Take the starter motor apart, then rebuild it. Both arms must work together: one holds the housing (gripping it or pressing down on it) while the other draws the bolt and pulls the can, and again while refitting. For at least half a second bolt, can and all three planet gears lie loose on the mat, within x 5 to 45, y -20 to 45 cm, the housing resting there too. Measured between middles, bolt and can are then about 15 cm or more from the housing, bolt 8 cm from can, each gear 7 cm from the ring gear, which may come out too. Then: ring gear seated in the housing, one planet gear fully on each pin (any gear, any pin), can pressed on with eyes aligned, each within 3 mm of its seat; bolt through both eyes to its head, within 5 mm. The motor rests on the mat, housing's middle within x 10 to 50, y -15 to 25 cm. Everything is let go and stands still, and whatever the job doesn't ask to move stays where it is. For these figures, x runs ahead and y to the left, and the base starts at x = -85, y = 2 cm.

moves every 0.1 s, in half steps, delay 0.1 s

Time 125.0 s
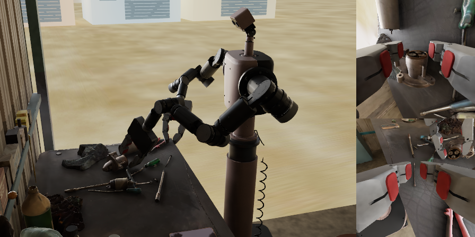C520 R491688691482555419402499522027e532629830 L438701666459579545555561443066e529635586 E500536

hold
hold
hold
hold
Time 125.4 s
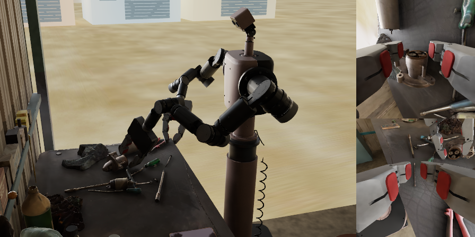C520 R491688691482555419402499522028e532629830 L438701666459579545555561443066e529635586 E500536

R500502500500500500505
R500502500500500500506
hold
hold
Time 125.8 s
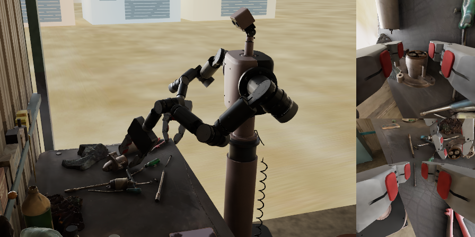C520 R491688691482555419402499521033e532629830 L438701666459579545555561443066e529635586 E500536

hold
hold
R500500500500500500505
R500500500500500500506
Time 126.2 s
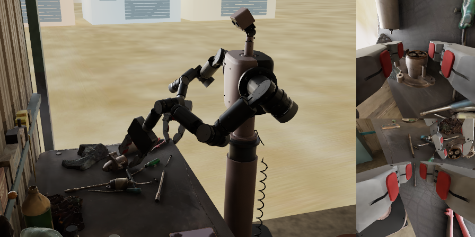C520 R491688691482555419402499521029e532629830 L438701666459579545555561443066e529635586 E500536

hold
hold
hold
hold
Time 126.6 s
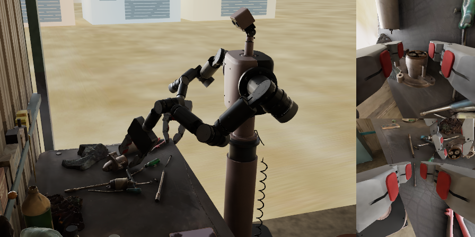C520 R491688691482555419402499521026e532629830 L438701666459579545555561443066e529635586 E500536

R500500500500500500505
R500500500500500500506
hold
hold
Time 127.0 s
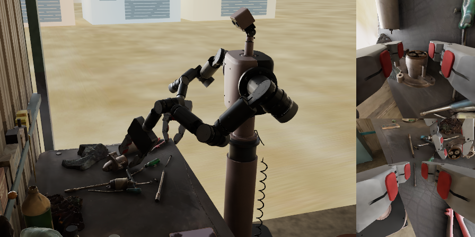C520 R491688691482555419402499521033e532629830 L438701666459579545555561443066e529635586 E500536

hold
hold
R500500500500500500506
R500500500500500500506
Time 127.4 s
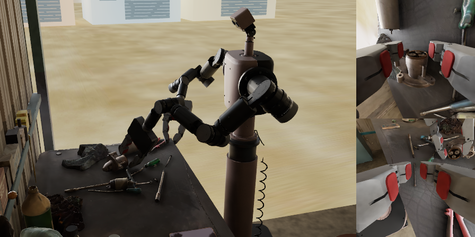C520 R491688691482555419402499521027e532629830 L438701666459579545555561443066e529635586 E500536

hold
hold
hold
hold
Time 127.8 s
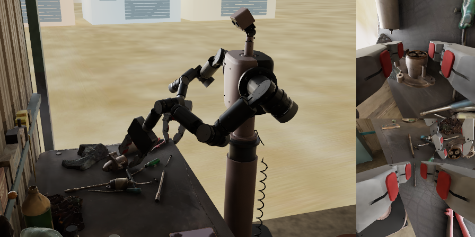C520 R491688691482555419402499521027e532629830 L438701666459579545555561443066e529635586 E500536

R500502500500500500505
R500502500500500500506
R500500500500500500505
hold
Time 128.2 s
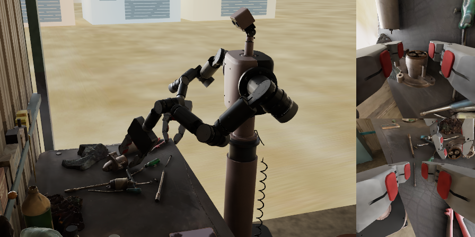C520 R491688691482555419402499521034e532629830 L438701666459579545555561443066e529635586 E500536

hold
hold
hold
R500500500500500500505
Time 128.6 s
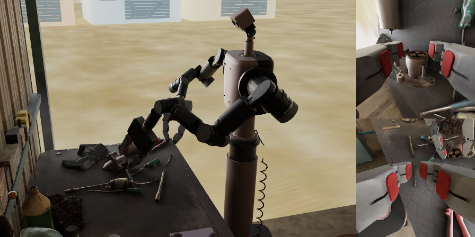C520 R491688691482555419402499521025e532629830 L438701666459579545555561443066e529635586 E500536

R500500500500500500506
hold
hold
L500504498
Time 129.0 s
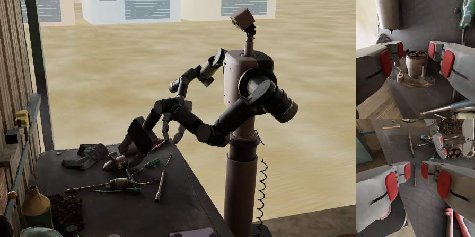C520 R491688691482555419402499521032e532629830 L438701666459579545555561443066e529635586 E500536

L500506498
L500504500500500500484
R500500500500500500506 L500502500500500500484
L500500500500500500505
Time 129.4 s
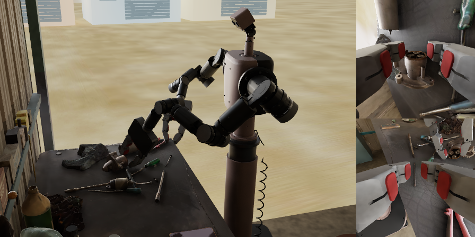C520 R491688691482555419402499521031e532629830 L439701666459579545555561443055e529635586 E500536

L499504492
hold
hold
hold
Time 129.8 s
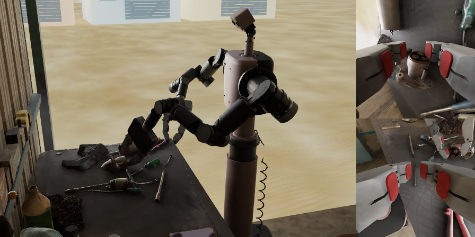C520 R491688691482555419402499521026e532629830 L438700667459579545554562443049e529635586 E500536

R500500500500500500506
R500500500500500500506
hold
hold
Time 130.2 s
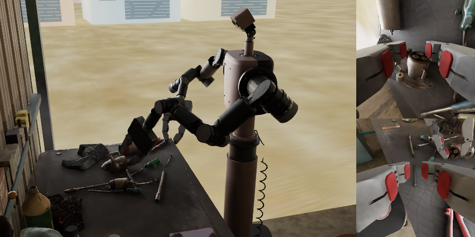C520 R491688691482555419402499521032e532629830 L438700667459579545554562443049e529635586 E500536

hold
hold
R500502500500500500506
R500502500500500500505
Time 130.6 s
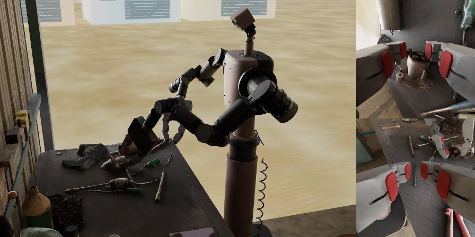C520 R491688691482555419402499521031e532629830 L438700667459579545554562443049e529635586 E500536

hold
hold
hold
hold
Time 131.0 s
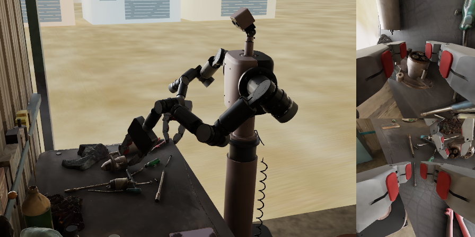C520 R491688691482555419402499521026e532629830 L438700667459579545554562443049e529635586 E500536

R500500500500500500506
R500500500500500500506
hold
hold
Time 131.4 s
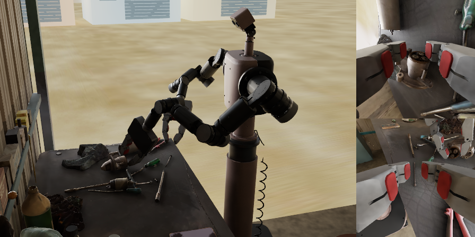C520 R491688691482555419402499521034e532629830 L438700667459579545554562443049e529635586 E500536

hold
hold
R500500500500500500506
R500500500500500500505
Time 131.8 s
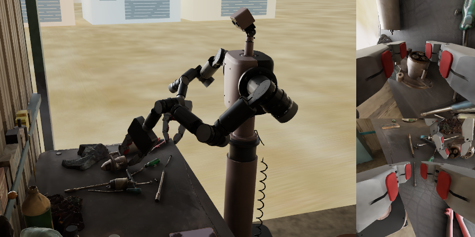C520 R491688691482555419402499521031e532629830 L438700667459579545554562443049e529635586 E500536

hold
hold
hold
hold
